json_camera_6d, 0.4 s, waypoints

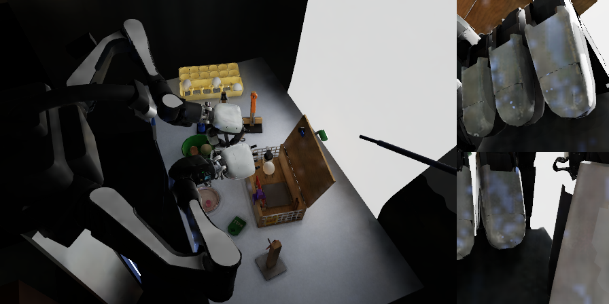R 5 4 1020, -10 -51 85, -99 10 -6, 32, tips 33 101 69, 35 44 75, 22 72 5, 35 72 -11, 51 70 -24. L -2 -23 1070, 17 91 37, 98 -19 3, 9, tips 38 -89 69, 36 -52 70, 19 -71 12, 34 -70 -2, 41 -78 -26. Camera 1023, 0 -60 -80
{"right": {"position": [0.005, 0.004, 1.020], "rotation": [0.054, 0.854, 0.518, -0.993, 0.099, -0.060], "gripper": 0.032, "thumb": [0.033, 0.101, 0.069], "index": [0.035, 0.044, 0.075], "middle": [0.022, 0.072, 0.005], "ring": [0.035, 0.072, -0.011], "little": [0.051, 0.070, -0.024]}, "left": {"position": [-0.002, -0.023, 1.070], "rotation": [-0.100, -0.361, 0.927, 0.981, -0.193, 0.030], "gripper": 0.009, "thumb": [0.038, -0.089, 0.069], "index": [0.036, -0.052, 0.070], "middle": [0.019, -0.071, 0.012], "ring": [0.034, -0.070, -0.002], "little": [0.041, -0.078, -0.026]}}

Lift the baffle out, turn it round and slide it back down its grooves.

{"right": {"position": [0.010, 0.025, 0.993], "rotation": [0.088, 0.858, 0.506, -0.990, 0.132, -0.052], "gripper": 0.039, "thumb": [0.033, 0.101, 0.069], "index": [0.035, 0.044, 0.075], "middle": [0.022, 0.072, 0.005], "ring": [0.035, 0.072, -0.011], "little": [0.051, 0.070, -0.024]}, "left": {"position": [0.006, -0.013, 1.056], "rotation": [0.022, -0.366, 0.930, 0.991, -0.116, -0.069], "gripper": 0.000, "thumb": [0.038, -0.089, 0.069], "index": [0.036, -0.052, 0.070], "middle": [0.019, -0.071, 0.012], "ring": [0.034, -0.070, -0.002], "little": [0.041, -0.078, -0.026]}}
